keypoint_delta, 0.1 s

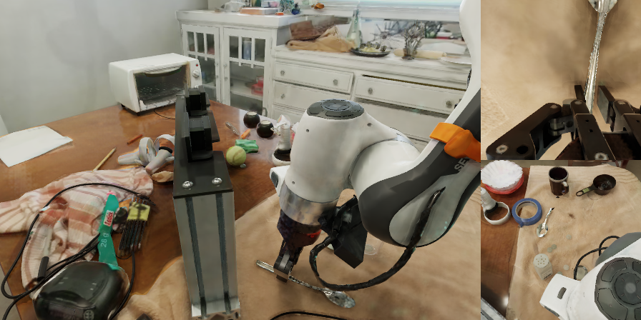R 81 475 380, -13 99 6, -46 -1 -89, 20. Camera 491, -1 51 86, 100 1 0

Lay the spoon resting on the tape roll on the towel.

R502495501503499505499500497
